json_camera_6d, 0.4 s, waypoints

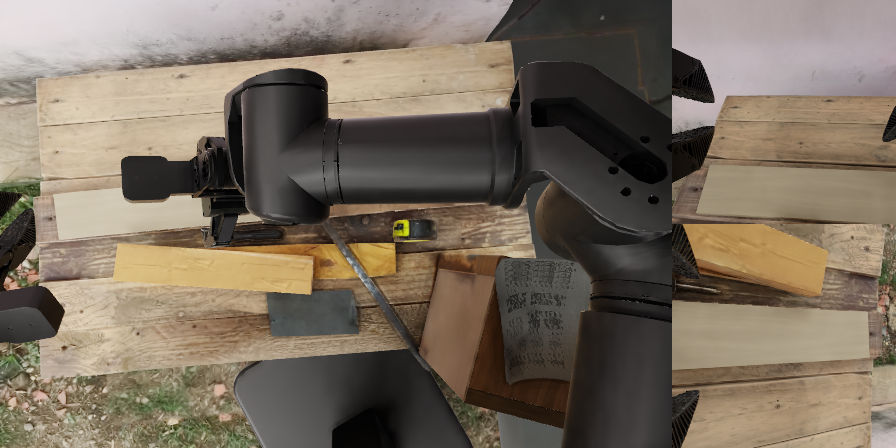R -212 -39 681, -49 8 87, -9 -100 4, 95. L -411 -23 557, -7 -64 76, 7 76 65, 24. Camera 758, 0 -8 -100
{"right": {"position": [-0.212, -0.039, 0.681], "rotation": [-0.865, 0.052, -0.498, -0.086, -0.995, 0.045], "gripper": 0.095}, "left": {"position": [-0.411, -0.023, 0.557], "rotation": [0.995, -0.101, 0.004, 0.074, 0.760, 0.646], "gripper": 0.024}}

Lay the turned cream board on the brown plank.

{"done": true}
